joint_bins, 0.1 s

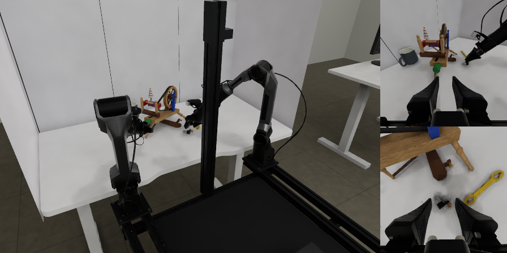R joints 35 92 -41 -28 8 52, 315 -110 43, 52 29 -81, 20 -96 -21, 50. L joints -11 73 -20 61 -41 -36, 280 138 126, 63 -68 -38, -73 -68 -1, 29. Camera -711 420 705, 77 -40 -50, -46 -89 0

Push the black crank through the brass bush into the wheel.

120 128 139 129 104 101 130 128 128 128 128 128 128 76
